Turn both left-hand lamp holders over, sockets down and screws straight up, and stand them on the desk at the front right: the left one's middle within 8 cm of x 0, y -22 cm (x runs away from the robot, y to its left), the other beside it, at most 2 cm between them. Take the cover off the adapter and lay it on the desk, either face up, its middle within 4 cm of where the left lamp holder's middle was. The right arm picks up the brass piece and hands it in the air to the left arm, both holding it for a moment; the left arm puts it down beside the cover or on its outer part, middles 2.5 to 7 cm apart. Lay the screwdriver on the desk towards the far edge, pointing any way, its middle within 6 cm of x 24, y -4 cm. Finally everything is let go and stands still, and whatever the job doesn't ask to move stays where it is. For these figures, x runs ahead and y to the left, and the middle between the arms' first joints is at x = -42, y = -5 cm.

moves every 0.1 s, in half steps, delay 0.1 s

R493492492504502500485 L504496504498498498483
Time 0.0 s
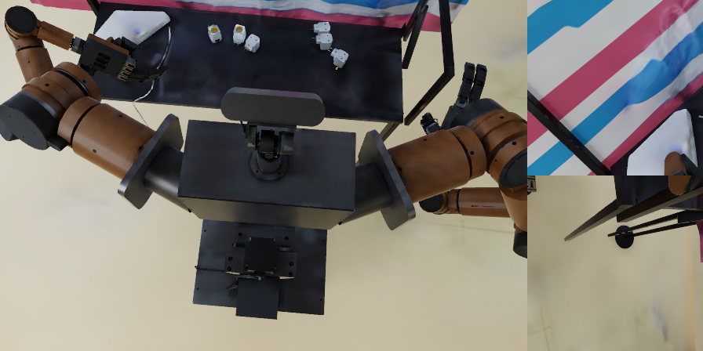C574 R645776384503581559419537454150e681745295 L384779440508536593600497493151e337762368

R487484487506502502485 L506492506498494498483
R487486487506502502500 L506492506498494498500e475486492
R487486487506502502485 L508492505498496498485e465480491
R485484485506502502485e478506476 L506496504496496498484
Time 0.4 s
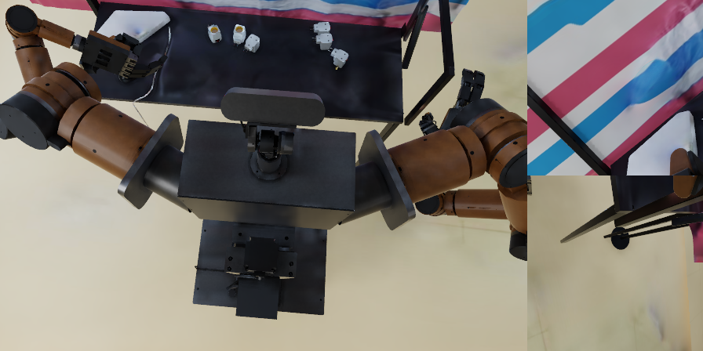C574 R643773381503578562418538456129e678746293 L385777442505538593600496497127e335761367

R485484485506504502500e476504470 L509492507496496496500
R489484485506504502500 L509490507498496498500e478484498
R487484485506502502500 L509490507498494498500e473482494
R485484485506502502500 L508494503496494498500
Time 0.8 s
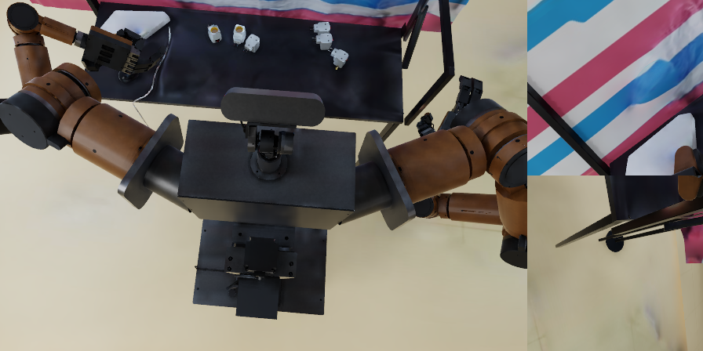C574 R639769378504575566417539460121e674748289 L387775443502540592600494501119e332759368

R485484485506502502500e474504476 L508492505496494498500
R491490491e478500474 L504494504
R493490489504504500490 L506494506500498498484
R487484487508504501490 L509492507498496496484e492494501
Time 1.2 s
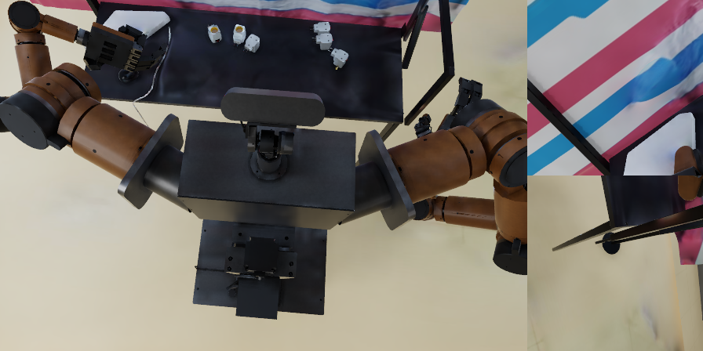C574 R637766375504572569416540463116e670748285 L389774444499542591600493504111e332758368

R485484487508502501500 L509490507496494496500e492492503
R485484485506502502500e474502478 L508492505496494498500
R485482485506502502500e472500472 L511490507498494498500
R487484485506504502500 L509492507498494498500
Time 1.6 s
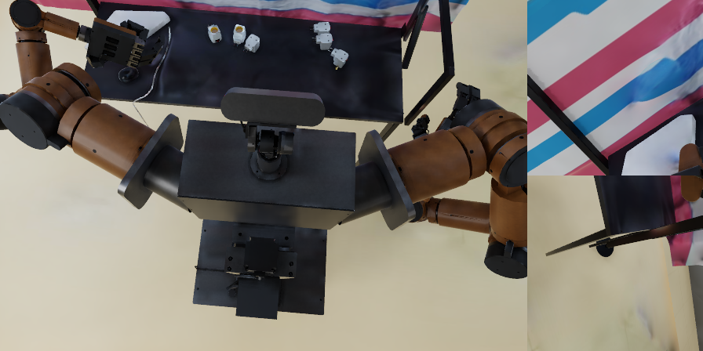C574 R633762372505568573415542467111e666750283 L390772446496545589599491509103e331757369

R487484487506504502500 L508492505498496496500
R487484489506502502500 L508492505498496496500
R483484493506500502500e477500482 L509490507496494498485
R482482497506500500500e477500482 L509490507496494498485
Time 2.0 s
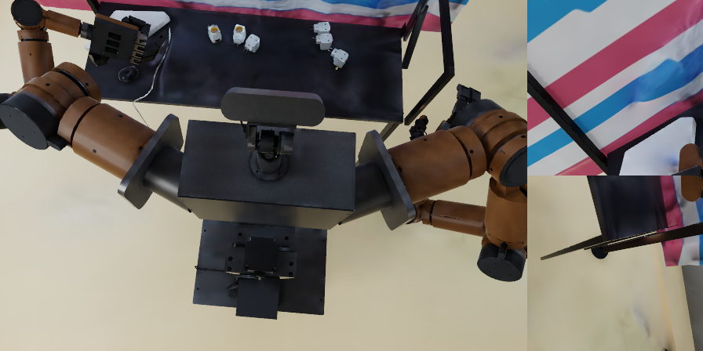C574 R630758369505565576414542470111e662751280 L392770447493547588598489513095e332758371

R484482497504502500500 L511490509498494496500
R482480499506500502500 L511490509498494496500
R482480499506500502500 L511490507496494498500e496494506
R482480499506500500500 L511490507496494498500e496494506
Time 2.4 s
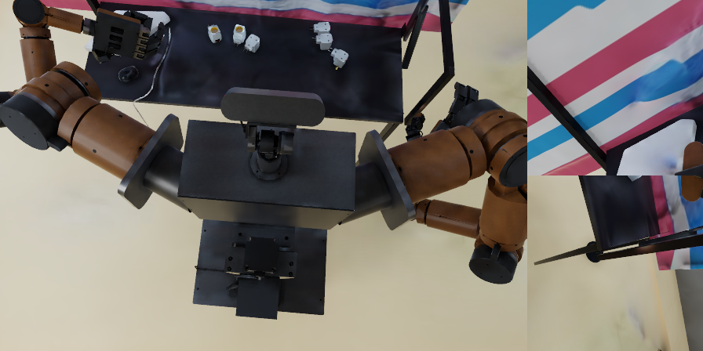C574 R626754369506561579414544472111e658752279 L395768449490550586597487519088e333758372

R482482499 L509490507498494496500
R482482505504498500500 L509490507498494496484
R483482509 L509490507496494498484
R483484511504498500500 L509490507496494498500
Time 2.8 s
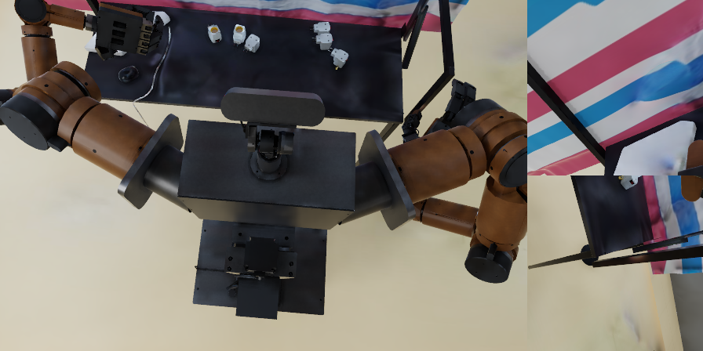C574 R622750370505558581415545473111e656753280 L396766450487553584596486524072e334757374

R483482511504496500500e502516522 L509490507498496498500
R483482511504496500500e504516526 L509492507498496496500
R481482512 L509492507498494496500
R483482509504498500500 L508492505498494498500
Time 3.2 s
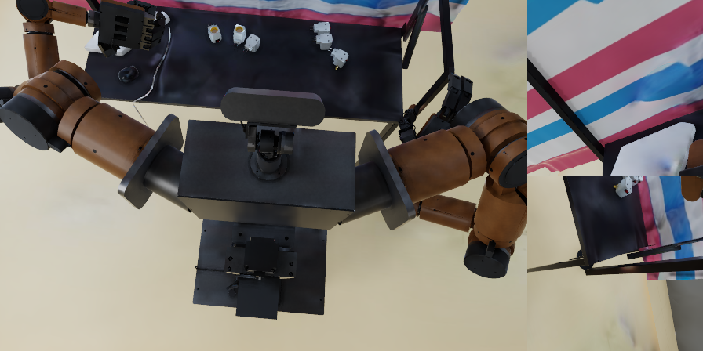C574 R618746372503556583416546472111e656756283 L398764452485555582595484528072e335757376

R483484509 L508490505498496498500
R483484511504498500500e502516528 L509490507496494498492
R485482511e507518534 L509492507498494498492
R483484509504496500500 L509492507498496498500
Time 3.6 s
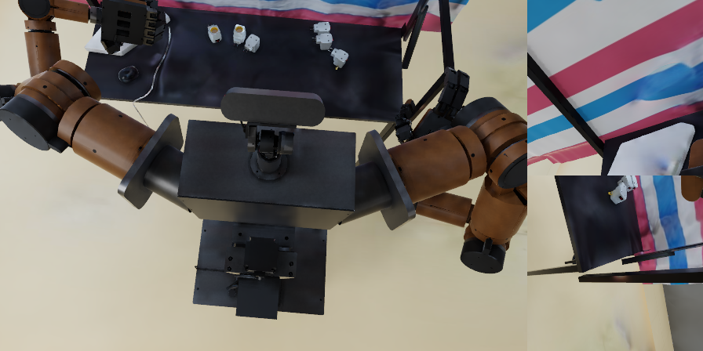C574 R615742375503554584416547472111e654759287 L400762453482558580593484533063e336757377

R485486507 L506494506498496498500
R489488509502498500500 L506492506500496498500
R490490507e504512526 L506494504498496498500
R490490507502498500500e506512530 L504496504498498498500
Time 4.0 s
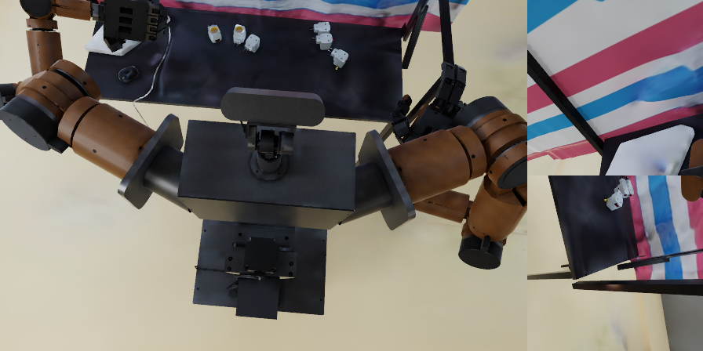C574 R612739376501553585417548472111e654761290 L402761455480559578592483536064e336757379

R489490507 L504496504498498498500
R492492505502498500500 L504496504
R492492505 L504496504500498498500
R494492504 L502496502
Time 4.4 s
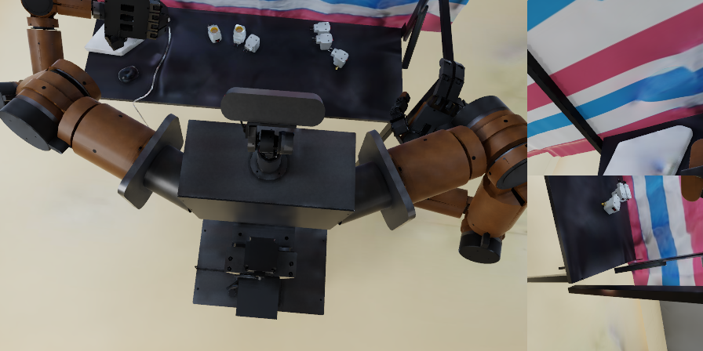C574 R610737378500551586417548471111e654762294 L403760455480560577591482538064e337756380

R494494502502500500500e502508522 L502496502498498500500
R496498502e504508524
R494496502 L502498502
R496496502 L502498502500498498500
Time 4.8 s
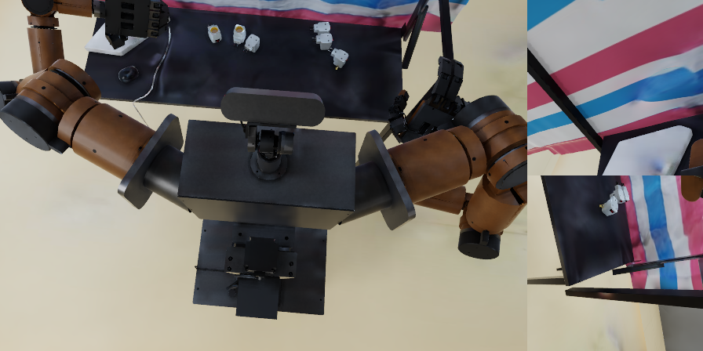C574 R608736379500551586418549471111e654764297 L403759456479561576590482539064e337756380

R496496502502498500500
R496496502 L502498502
R496496502 L502498502498498500500
R498496502e501506516
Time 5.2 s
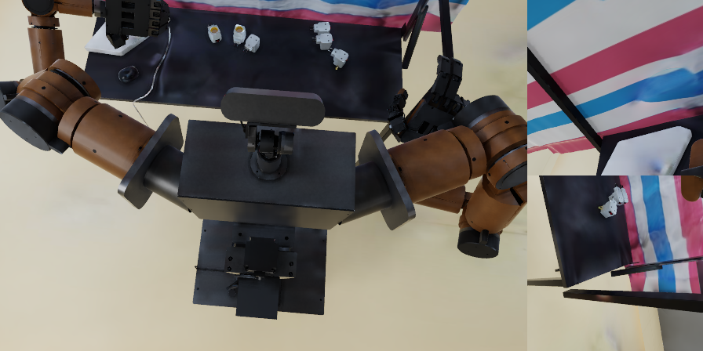C574 R608735379499550587418549471111e654764298 L404759456479562576590482540064e338756380

R498498502e503506518 L502498502e510506503
R496496502 Le512506503
R496496500
R496498500 L502498502500498498500
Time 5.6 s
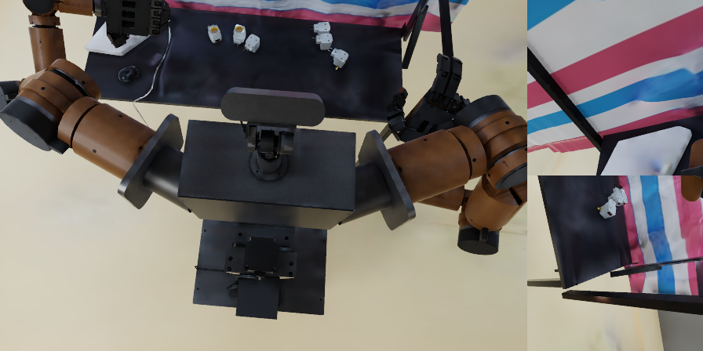C574 R607735379499550587418549471111e654765300 L404758456478562575590482540064e339757381

R498498502502498500500
R498496502
R496496502 L502498500498498500500
R496498502 L502498502
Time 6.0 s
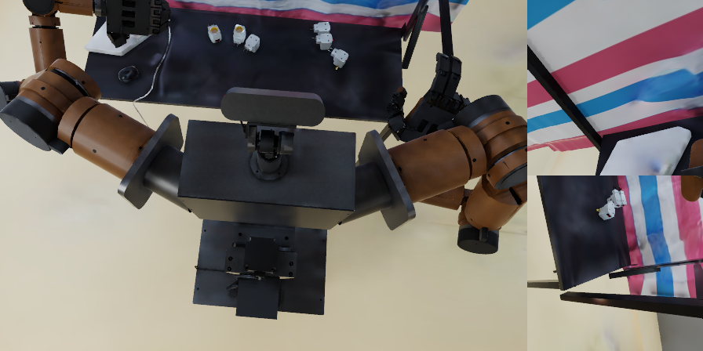C574 R606734380498549587418550471111e654765301 L404758456478562575589481542064e339757381

R498498502
Re503504514
Re503502512
hold
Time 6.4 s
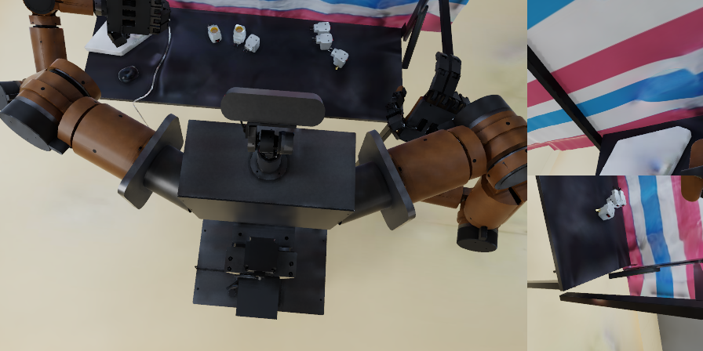C574 R606734380499549587418549471111e654765302 L404758457478563575589482542064e339757381

hold
hold
hold
L502500506500500498500e504500502
L510504519496498494500e513502507
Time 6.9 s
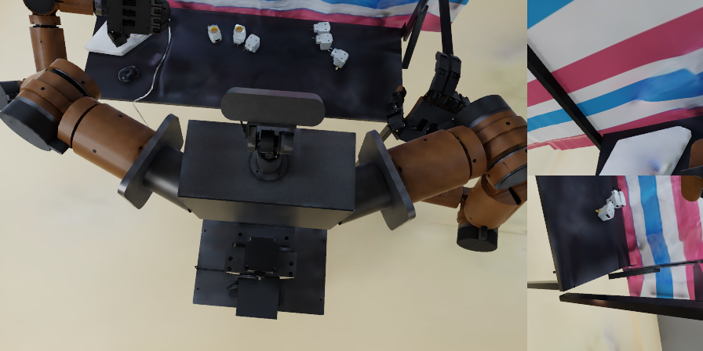C574 R606734380498549587418549471111e654765302 L404758457478563575589481542064e340757382

L519512537491496489500e525504516
L530520550491494483500e538508519
L543530557486494481500e548506524
L557544560483496483500e555502534
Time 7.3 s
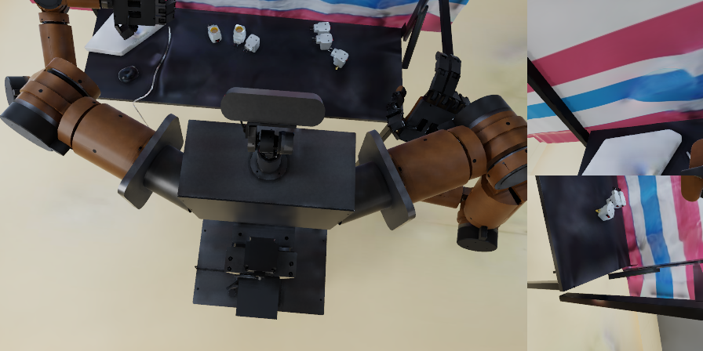C574 R606734380498549587418549471111e654766302 L409762466482570569585476547064e346758386

L573556556481498485500e561498535
L586564547481502489500e565492539
L593572535482504495500e567488537
L600574522482506499500e567484537
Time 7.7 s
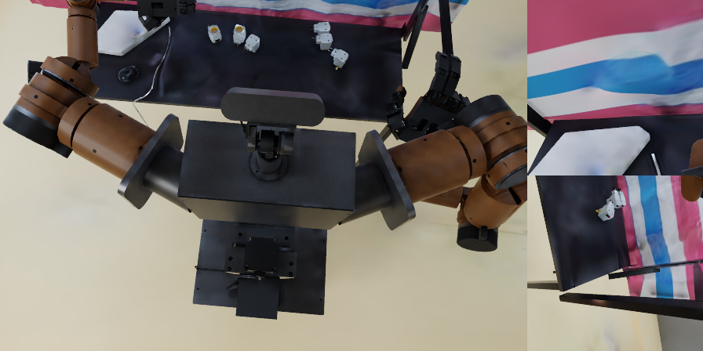C574 R606734380498549587418549471111e654766302 L426775478488580559582475551064e359757393

L599572510484508503500e565478535
L590566499489510507500e559476532
L575562490491510511500e550478526
L559552487493510511500e540478521
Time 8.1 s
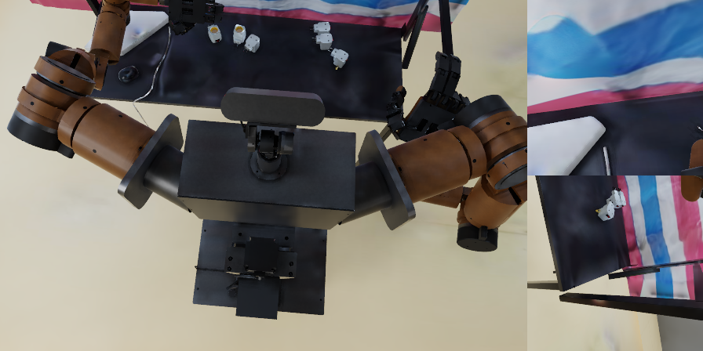C574 R606734380498549587418549471111e654766302 L445792479487586550586484548064e372753400

L541534489497508508500e529482516
L523520492498504506500e517492507
L508506497e506496504
hold
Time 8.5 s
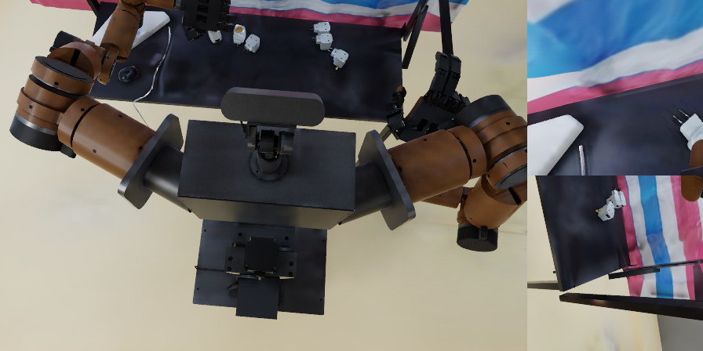C574 R606734380498549587418549471111e654766302 L453799477485586549589490544064e378749403

hold
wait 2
R491510511498500496500e496502506
R467534541491498489500e488512521
R442566579480494479500e475520538
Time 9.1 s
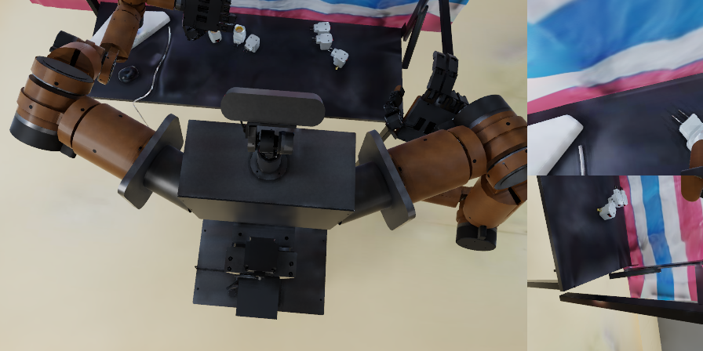C574 R604736383499551586420551469111e653766304 L453799477485586549589490544064e378749403

R423598612472492472500e464524555
R417620639468494470500e451528572
R418634655462494471500e442524583
R424640656458494471500e441516587
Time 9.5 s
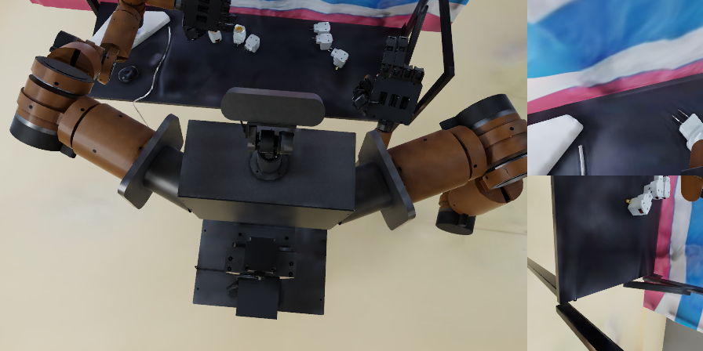C574 R587760410508570571434557452111e644771317 L453799477485586549589490544064e378749403

R435638649456496475500e437508589
R447628637456496481500e438500585
R457610614459496487500e444494575
R467588589465498493500e453490562
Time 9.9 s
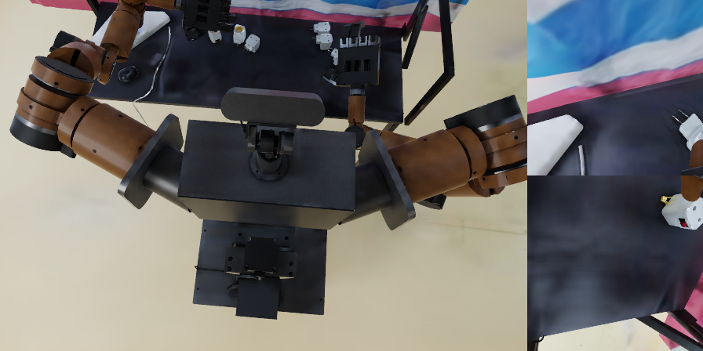C574 R573791441520588544446547430111e632773335 L453799477485586549589490544064e378749403

R473560562476498498500e464490549
R485530535486498499500e480492528
R495508512e493498509
hold
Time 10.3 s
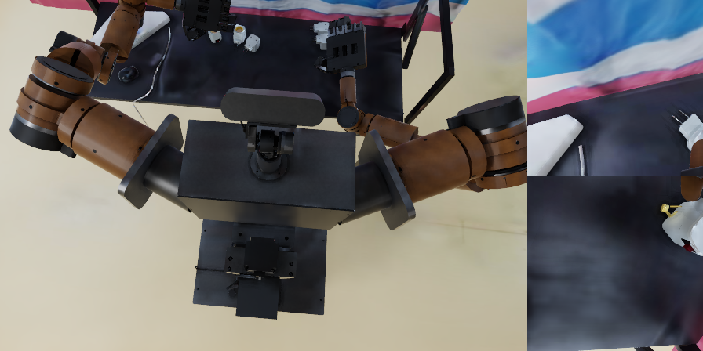C574 R569803452522593529448536423111e625771344 L453799477485586549589490544064e378749403

hold
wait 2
R500506502 L498506502
R500510506 L496510504
R501516508 L496516504
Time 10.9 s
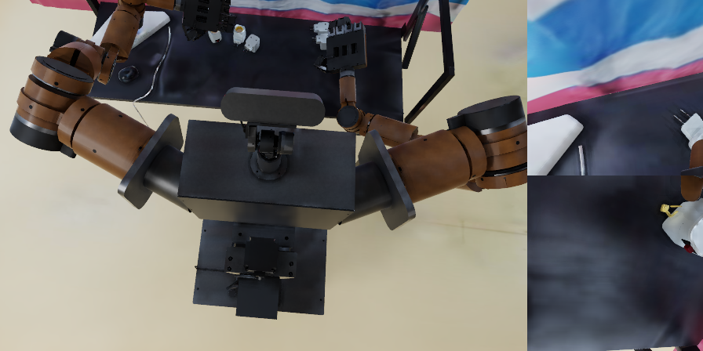C574 R569804453522593529448536423111e624771344 L453800478485586549589491544064e378749403

R503522508 L496520506
R503522508 L498522504
R502522506e502492520 L500520504
R502516504e506492520 L500514502
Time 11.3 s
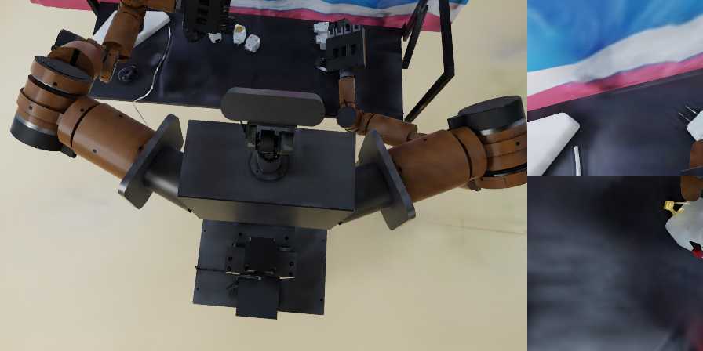C574 R569809455521593529448536423111e624771346 L452804479485586549589490544064e380748404

R502508502 L500510502
R504504500 L502508504500500500484
R506500498 L504506506498500500484
R508500493 L504502504498500498485
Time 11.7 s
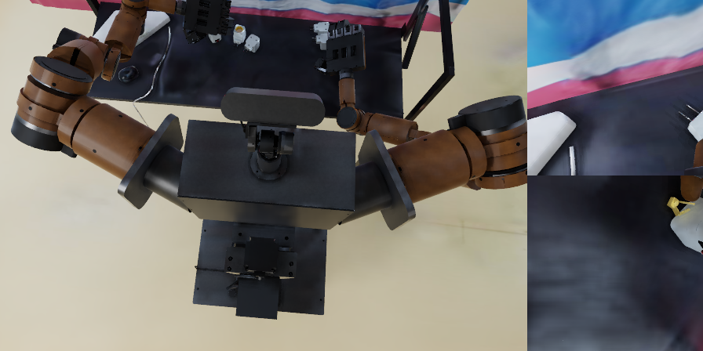C574 R570810455522593529448536423111e624770348 L452807480485586549589491544047e382747405

R510502493 L502498500500500498485
R513500493
R513500491
R513502489e522498504
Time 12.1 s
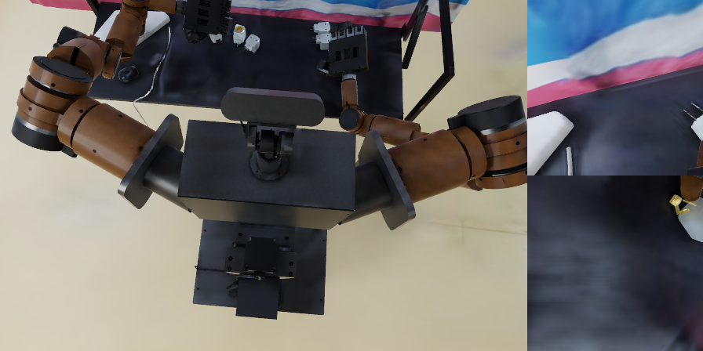C574 R572810453522593529448536423111e627770347 L452807480485586548589490544033e383747405

R515500489e524498504
R517500489
R519502488
R519500488
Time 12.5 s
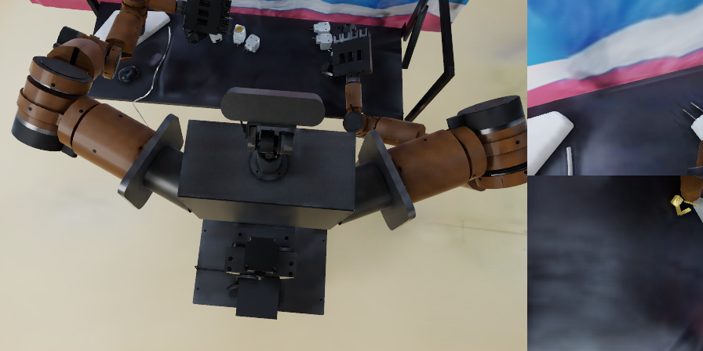C574 R575810451521593529448536423111e632770346 L452807480485586548589490544033e383747405

R519500488
R519502486
R519500486
R513500491
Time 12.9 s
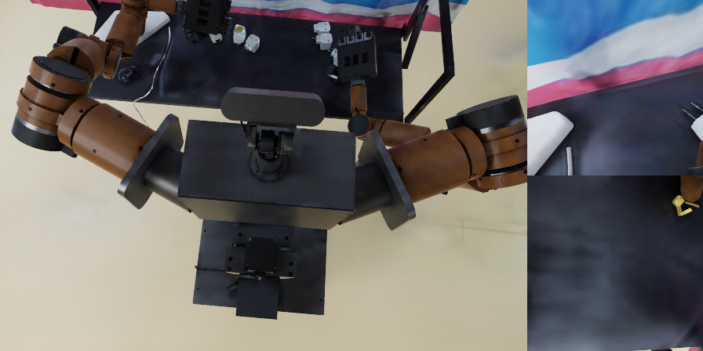C574 R579810448521593529448536423111e636771344 L452807480485586548589490544033e383747405

R510502493
R504492498 L502486500
R496484502 L504470500
R492466505 L517452493494494496500
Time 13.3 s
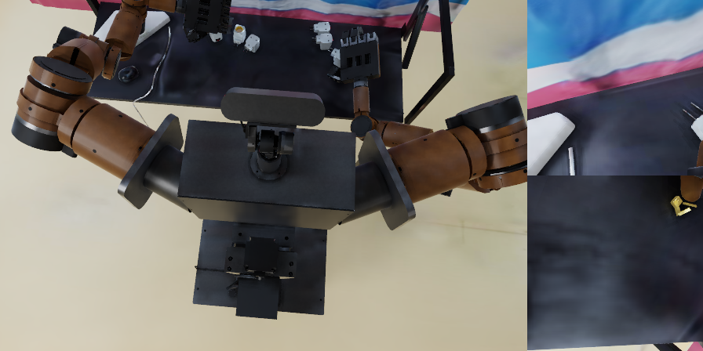C574 R581809447522593529448536423111e638771343 L453804480485587548589490545033e382747405

R492448505 L531438486488490495500
R490448503500500506500 L545440480483486491500
R486454503499500510500 L558444475477482490500
R488472501499500508500e499498510 L543464481485488493500
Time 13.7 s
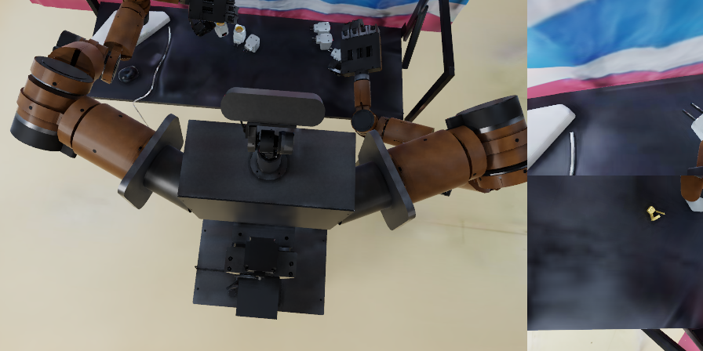C574 R579799448520594529447535422111e638771343 L461792476486593535583492555033e381749403

R490488501501502508500 L525480492494494494500
R490492501500500506500 L519484490492494497500
R490492501498500506500 L519482490494494496500
R492492501500502506500 L519484492494494496500
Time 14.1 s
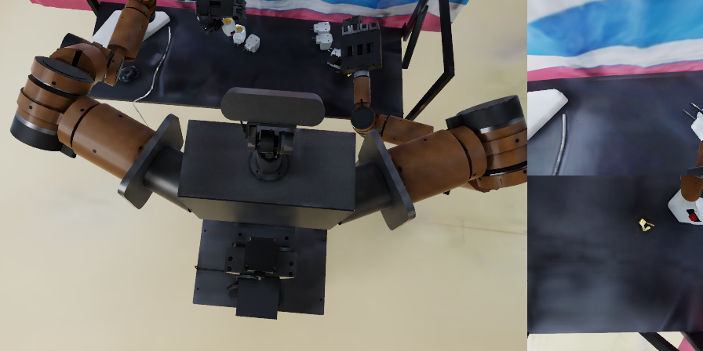C574 R577796448514595528445531423110e638770344 L467786473488596527579493560033e383750402

R492492499500500506500 L519484492492494497500
R494496500498500506500 L515486493494496496500
R494496500498500506492 L515486493494496496500
R490492499500500506492 L519484492494494496500
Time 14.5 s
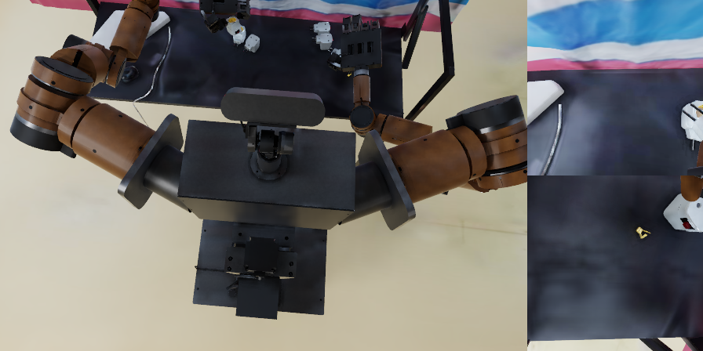C574 R575794448510596528443528423107e637771344 L471783472489597520577495564033e385751401

R490492501500502506500 L519484490494494496500
R490494501499500508500 L519484490492494497500
R490492501499500508500e501496510 L519484492492494497500
R492492501500502506500 L519484492494494496500
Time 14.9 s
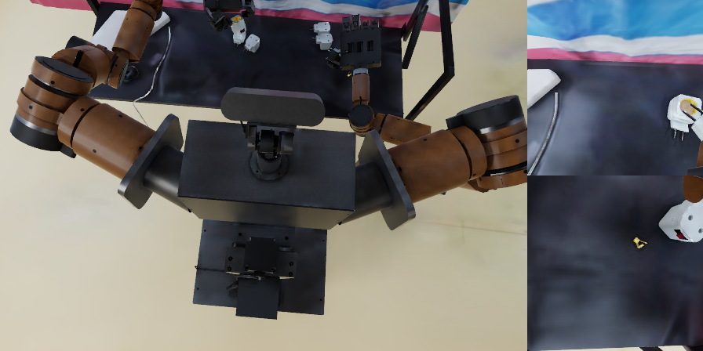C574 R573793448505596527441525423102e636771344 L475779470491599514573497568033e386752401

R494494500 L513490493496496498500
R492494499500500506500 L513490493494494496500
R486490499499500510500 L517484493489490493500
R486490501499500510500 L519484490489490493500
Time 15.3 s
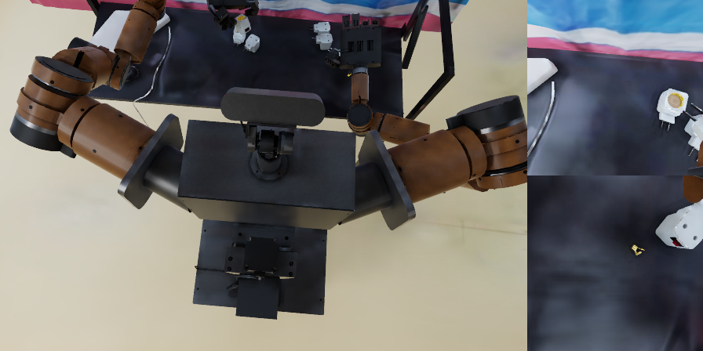C574 R571791448500596527440522423102e635770345 L478776468494600508569499572033e387752400

R486488501499500510500 L519484490490490495500
R492494499500500506500 L512490495494494496500
R484488499501502512500 L513488493489490493500
R474480500498502520500e487496513 L523480488479480488500
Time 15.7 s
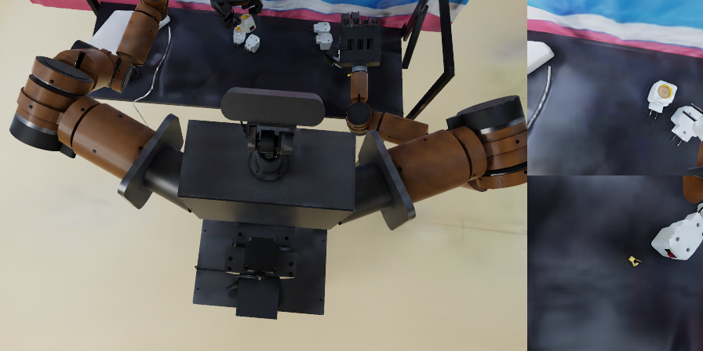C574 R568789448493596527438517423102e633770346 L482773467498600499564502577033e389754398

R472478500498502522493e489496515 L525480488479478486500
R472476502500502520493 L525480486479480486500
R470478500500500520500 L525480486479480486500
R470478500500500522500 L525478488479478488500
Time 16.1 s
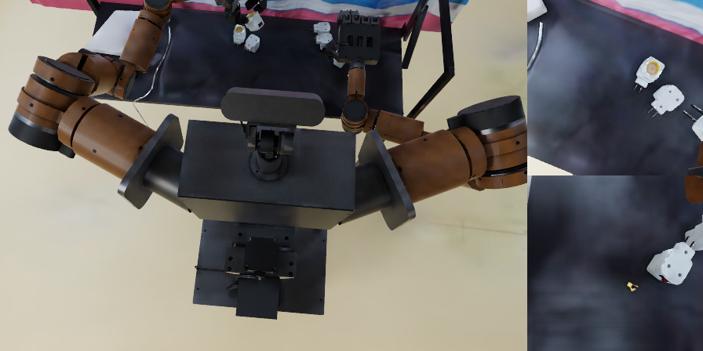C574 R562784448478594526435506424094e630770347 L488768464511598482551510586033e390757394

R472478500498502522500 L525480486479478488500
R472478500498502520500 L523480488481480485500
R474480500499502518493e489492519 L519486490483484487500
R478482500499502516493e494492523 L515492493487488491500
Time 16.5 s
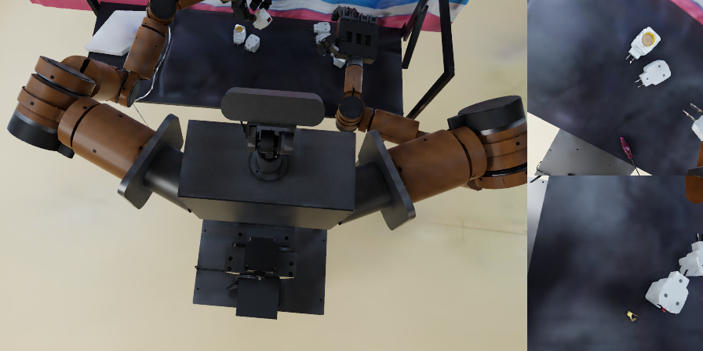C574 R556780448463589525434494425091e626770348 L493763461525592469538520590033e393761389

R480484502499500512500 L512494495491492493500
R480486500499500514500 L510496497491494491500
R480484500499500516500 L510498497489494489500
R482486501499502512500e493492517 L510500497491494491500
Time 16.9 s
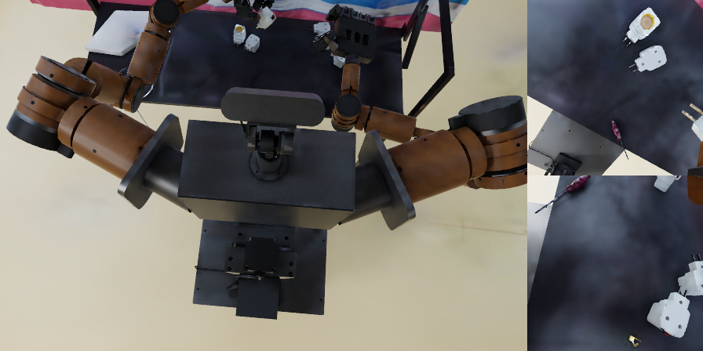C574 R551776448453585525435486425087e624769351 L495762460534587464533525591033e396762385

R482484501499502514500e494490521 L510500497491494491500
R478482500501500516500 L510500497491494489500
R482486499499500512500 L510500497491496491500
R482486499499500512493 L510500495491496491500
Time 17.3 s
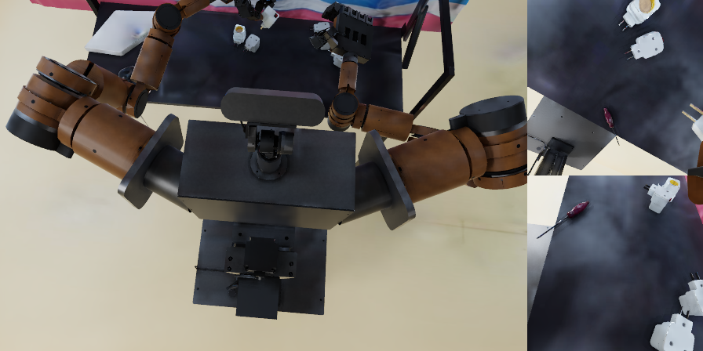C574 R547773449444579525436478426087e621767353 L498762460542581460531529591033e398764381

R478484500499502516493e491490517 L510500497491494489500
R482486499499502514500e494488523 L510502497491494491500
R480484502501500512500 L510500497491494491500
R480484502499500514500 L510498497489494489500
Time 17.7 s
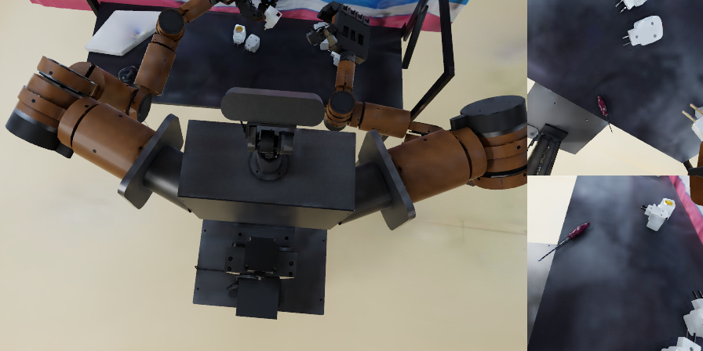C574 R543769449436572525438471427080e619766355 L500762459550575457530532590033e401765378

R482486499499500514500 L508500497491496491500
R482486499499502514500 L508500497491496491500
R480484500499502514500e490488521 L510500497489494489500
R480486500499500514500e494486527 L510500497491494491500e495504492
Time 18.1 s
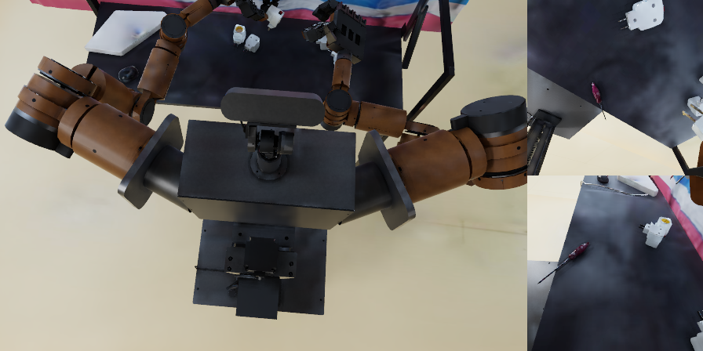C574 R539766449428565525441463428080e616765356 L502761459558567454529537589033e403766375

R482484501499500512489 L510500497491496491500e492504497
R482486501499502512489 L508502497493496492500
R482488499499502512500 L508500497493496492500
R488492499501500508500e500488520 L506500498494498494500
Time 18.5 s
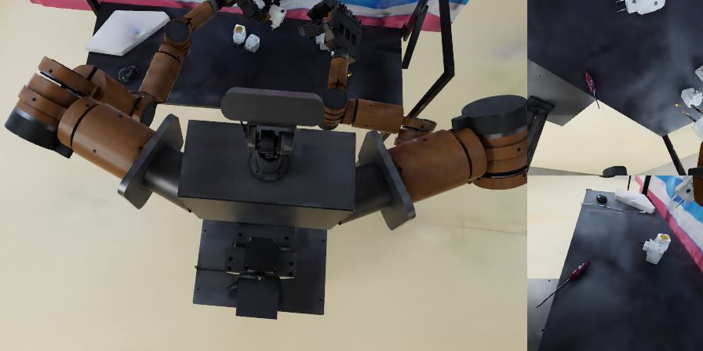C574 R534763449422557526445457428068e614763359 L503761459564560452528540587033e404767372

R490492501501500508500e504486524 L506500498496498494500
R490488501500500506500 L506500498495496492500
R488490499499500508500 L508500497494496494500e494502496
R488492501499500508500 L506500498494498496500e490502503
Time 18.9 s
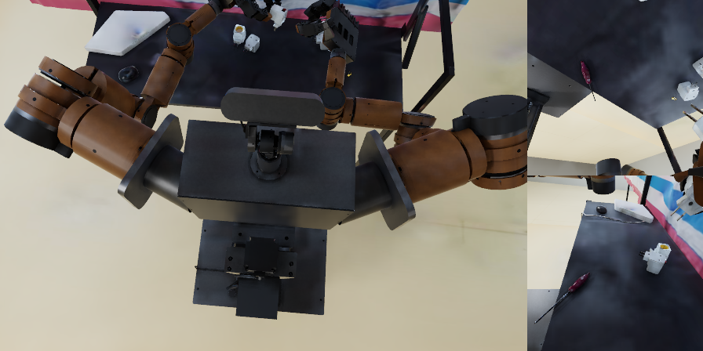C574 R532761449419552526448453429069e613761362 L505761458569554451528542586033e405767371

R492494501500500506500e497488518 L504500498498498496500
R494496500e502486522 L504500500498498496500
R494494500500500504500 L504502498496498496500
R492494501498500506500 L504500500
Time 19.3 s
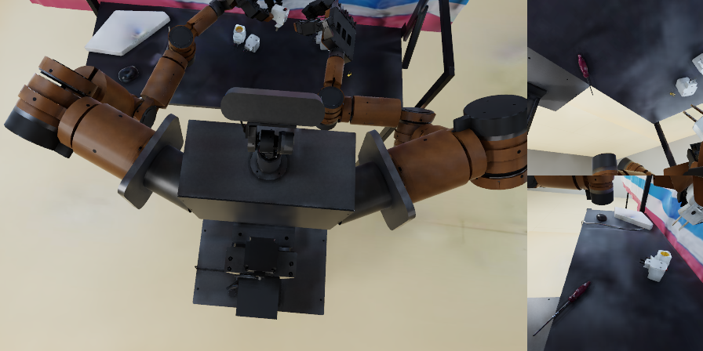C574 R530760449416548526450451429069e612760364 L506761458571551451528544585033e404767370

R494496500498500504500 L504500498498500496500
R494494498500502504500 L502500500498498496500
R494496498500502504500e500486520 L502500500496498498500
R494496500e504484524 L504500498
